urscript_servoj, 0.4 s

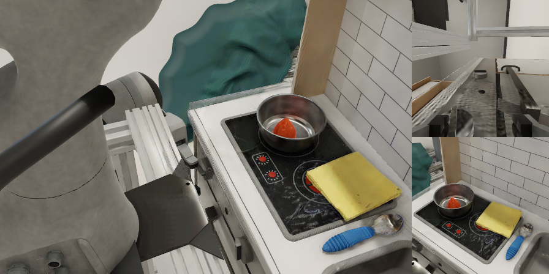R joints 75 84 -4 -97 -32 84 -50, 200 166 -88, 28 -95 16, 0 -16 -99, 58. Camera 49 -328 521, 24 68 -70, 94 -33 0
servoj([1.3105, 1.4701, -0.0687, -1.6867, -0.5569, 1.4637, -0.8802])
rq_move(65)

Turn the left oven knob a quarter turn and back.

servoj([1.3126, 1.5155, -0.0738, -1.6509, -0.5557, 1.4427, -0.8893])
rq_move(67)
